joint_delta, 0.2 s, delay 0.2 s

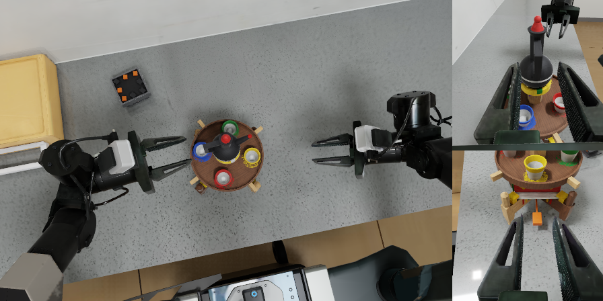R joints -1 98 -52 11 68 -61, 305 -184 190, 18 92 -34, 98 -19 -1, 25. L joints -16 103 -54 -43 -68 12, 341 79 277, 10 -99 -5, -100 -10 0, 32. Camera 199 27 902, 20 -4 -98, -20 -98 0

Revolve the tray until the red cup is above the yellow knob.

done
